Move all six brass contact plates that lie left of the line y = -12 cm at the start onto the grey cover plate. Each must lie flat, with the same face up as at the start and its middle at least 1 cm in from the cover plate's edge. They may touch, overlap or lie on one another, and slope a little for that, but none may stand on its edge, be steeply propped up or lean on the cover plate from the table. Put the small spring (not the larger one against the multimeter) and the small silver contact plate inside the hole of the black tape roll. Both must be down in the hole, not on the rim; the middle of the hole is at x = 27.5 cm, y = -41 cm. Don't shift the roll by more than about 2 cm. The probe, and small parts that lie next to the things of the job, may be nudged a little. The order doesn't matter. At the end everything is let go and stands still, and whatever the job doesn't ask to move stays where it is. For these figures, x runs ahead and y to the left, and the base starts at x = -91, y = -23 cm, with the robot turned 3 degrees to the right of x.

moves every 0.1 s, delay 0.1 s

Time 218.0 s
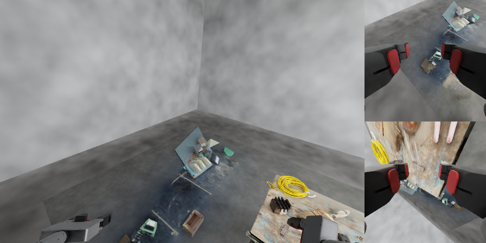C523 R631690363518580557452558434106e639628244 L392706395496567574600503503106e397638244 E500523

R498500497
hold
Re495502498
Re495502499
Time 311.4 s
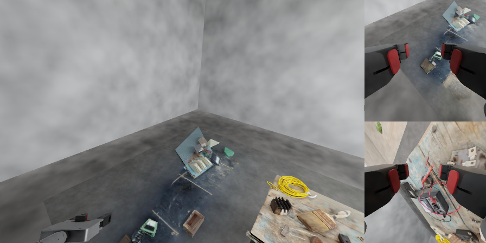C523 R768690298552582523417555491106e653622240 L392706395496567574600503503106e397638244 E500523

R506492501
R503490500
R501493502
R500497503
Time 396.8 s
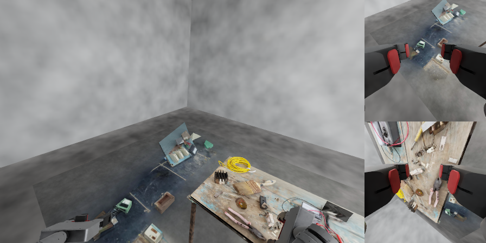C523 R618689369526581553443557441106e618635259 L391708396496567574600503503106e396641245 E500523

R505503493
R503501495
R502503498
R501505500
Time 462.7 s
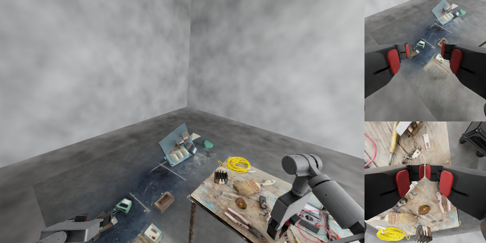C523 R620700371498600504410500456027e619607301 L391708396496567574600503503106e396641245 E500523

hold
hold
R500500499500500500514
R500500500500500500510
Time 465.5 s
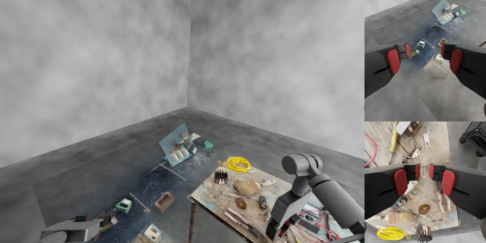C523 R620700372498600504410500456029e619607301 L391708396496567574600503503106e396641245 E500523

R500500500500500500506
R500500500500500500512
hold
hold
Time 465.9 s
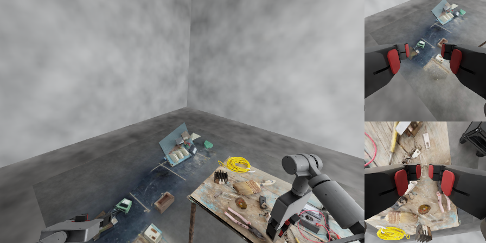C523 R620700372498600504410500456017e619607301 L391708396496567574600503503106e396641245 E500523

R500500500500500500514
R500500500500500500510
R500501500
R500503500500500500506
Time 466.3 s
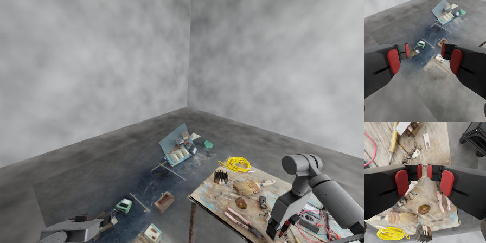C523 R620700372498600504410500456022e619607301 L391708396496567574600503503106e396641245 E500523

R500504500500500500508
R500502500
R500502499
R500503500500500500508
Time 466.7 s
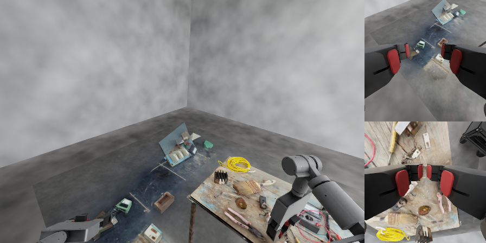C523 R620701371498600504410500456017e619607301 L391708396496567574600503503106e396641245 E500523

R500504500500500500512
R500503500
R500503500
R500503500500500500513
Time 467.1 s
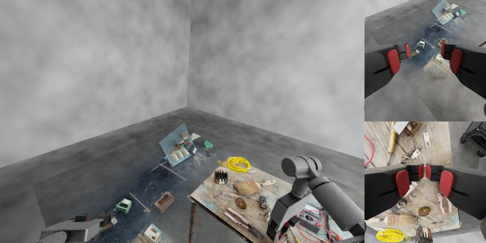C523 R620702371498600504410500456025e619608301 L391708396496567574600503503106e396641245 E500523

R500502500500500500511
R500501500
R501501500500500499510
hold
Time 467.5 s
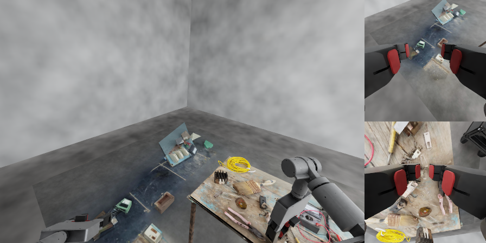C523 R621703372499600504410501456035e619608301 L391708396496567574600503503106e396641245 E500523

hold
hold
hold
hold
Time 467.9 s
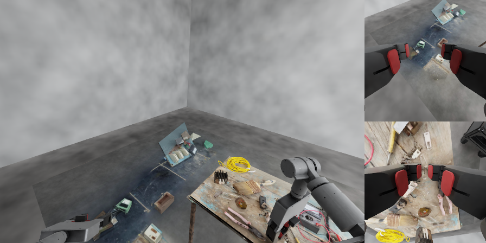C523 R620703372499600504410501456032e618608301 L391708396496567574600503503106e396641245 E500523

hold
hold
R500500500500500500494
R500501500500500500494
hold
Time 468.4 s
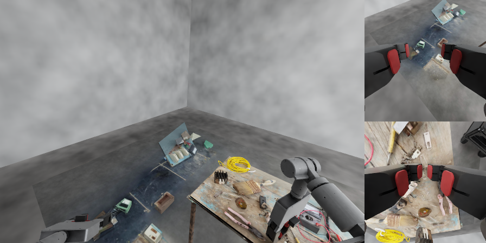C523 R620703372499600504410501456026e618608301 L391708396496567574600503503106e396641245 E500523

hold
hold
hold
R500498500
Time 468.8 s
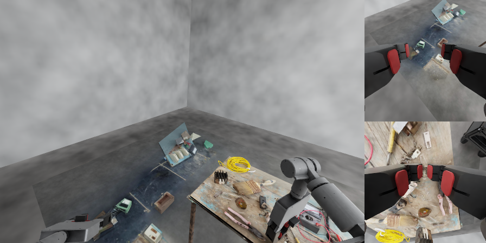C523 R620703372499600504410501456023e618608301 L391708396496567574600503503106e396641245 E500523

R499496500
R500493501
R500491500
R500489500
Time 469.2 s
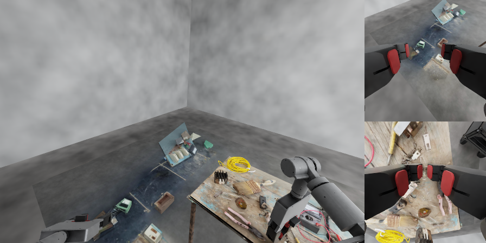C523 R620702371499600503410501456023e618608301 L391708396496567574600503503106e396641245 E500523

R500487500
R500492501
R500498501
hold
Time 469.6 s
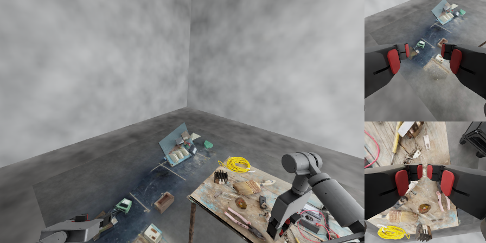C523 R620698372499600504410501456023e618607302 L391708396496567574600503503106e396641245 E500523

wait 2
R501502498500500500517
R502504497500500500517
R502505497
R501504498
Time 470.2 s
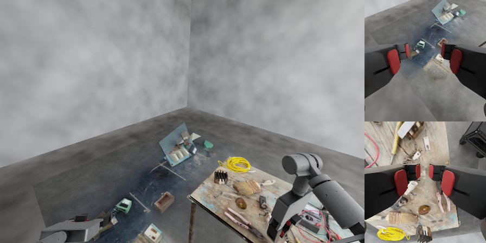C523 R621699370499600503410501456034e619607301 L391708396496567574600503503106e396641245 E500523

R500503499499500500506
R500503500499500500510
R500504500
R500504500
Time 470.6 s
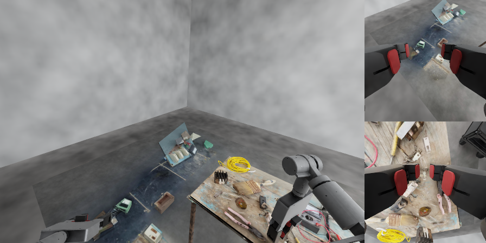C523 R621700370499600503410500456034e619607301 L391708396496567574600503503106e396641245 E500523

R500503501500500500510
R500503500500500500513
R500503500
R500503500
